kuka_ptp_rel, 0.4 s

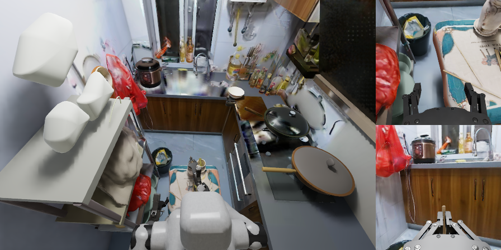R joints 22 2 -51 -41 16 -47 -24, 563 -11 226, 94 26 22, 26 -96 0, 4. L joints 60 12 -1 -128 -9 13 -2, 256 218 185, 80 -12 -58, -13 -99 2, 72. Camera -45 64 1351, 66 -4 -75, -2 -100 3

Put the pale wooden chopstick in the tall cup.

R: PTP_REL {A1 1.01, A2 -1.48, A3 -0.06, A4 4.30, A5 0.19, A6 -2.85, A7 0.81}
R: GRIP(18.5)
